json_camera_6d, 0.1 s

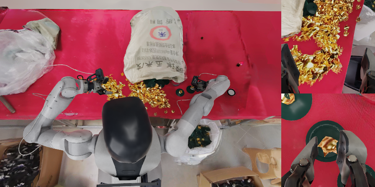R 444 -54 1240, -56 7 82, 40 -85 35, 27. L -195 -45 933, 84 -4 55, 33 83 -45, 94. Camera 1168, 2 -38 -92
{"right": {"position": [0.444, -0.054, 1.240], "rotation": [-0.724, -0.525, -0.447, 0.399, -0.848, 0.349], "gripper": 0.027}, "left": {"position": [-0.195, -0.045, 0.933], "rotation": [0.436, -0.560, -0.704, 0.331, 0.827, -0.453], "gripper": 0.094}}

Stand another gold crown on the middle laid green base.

{"right": {"position": [0.443, -0.050, 1.243], "rotation": [-0.725, -0.525, -0.446, 0.398, -0.847, 0.351], "gripper": 0.000}, "left": {"position": [-0.195, -0.045, 0.933], "rotation": [0.436, -0.561, -0.704, 0.330, 0.827, -0.455], "gripper": 0.095}}
